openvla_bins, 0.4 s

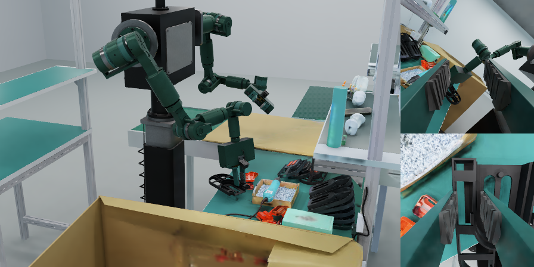R 159 191 1903, 12 98 18, -80 20 -57, 25. L 258 -134 2100, -14 22 -96, -74 -67 -4, 39. Base. Camera 891, 0 -94 -34

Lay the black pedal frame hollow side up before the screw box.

129 131 130 128 128 128 0 128 128 128 128 128 128 124 128 128 128
